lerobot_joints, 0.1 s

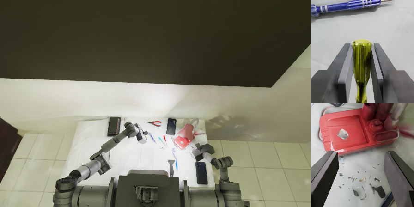R joints 100 -64 -84 -127 39 93 -12, 403 -336 159, 64 23 -73, 44 -89 10, 36. L joints -119 -95 141 -91 -29 92 7, 489 58 84, 7 -37 -93, -92 -39 8, 12. Camera -80 -19 1435, 57 0 -82, 3 -100 2
{"right_j1.pos": 100.3, "right_j2.pos": -64.0, "right_j3.pos": -83.5, "right_j4.pos": -126.6, "right_j5.pos": 39.0, "right_j6.pos": 92.5, "right_j7.pos": -12.1, "right_grip.pos": 45, "left_j1.pos": -119.3, "left_j2.pos": -95.2, "left_j3.pos": 141.4, "left_j4.pos": -91.0, "left_j5.pos": -29.2, "left_j6.pos": 91.6, "left_j7.pos": 6.9, "left_grip.pos": 15}

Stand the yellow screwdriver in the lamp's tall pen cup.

{"right_j1.pos": 86.1, "right_j2.pos": -69.9, "right_j3.pos": -88.2, "right_j4.pos": -123.3, "right_j5.pos": 35.3, "right_j6.pos": 64.0, "right_j7.pos": -13.9, "right_grip.pos": 43, "left_j1.pos": -112.4, "left_j2.pos": -92.6, "left_j3.pos": 135.7, "left_j4.pos": -98.8, "left_j5.pos": -32.7, "left_j6.pos": 81.1, "left_j7.pos": 11.6, "left_grip.pos": 0}
